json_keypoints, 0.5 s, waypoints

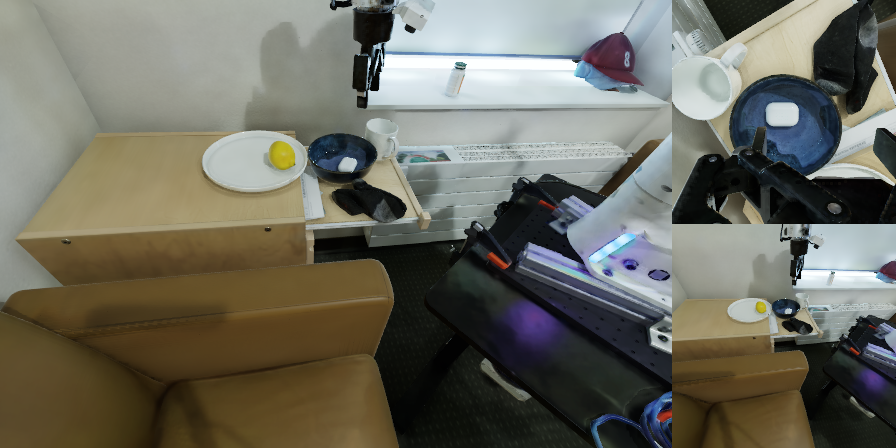R 519 119 227, -7 -5 -100, -44 90 -1, 85. Camera 109 626 509, 47 -50 -73, -68 -73 6
{"arm": {"points": [527.4, 125.1, 347.0, 541.4, 72.5, 228.0, 495.8, 166.5, 227.0]}}

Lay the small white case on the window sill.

{"arm": {"points": [583.6, 123.1, 252.9, 597.9, 68.7, 134.7, 552.0, 162.6, 132.2]}}
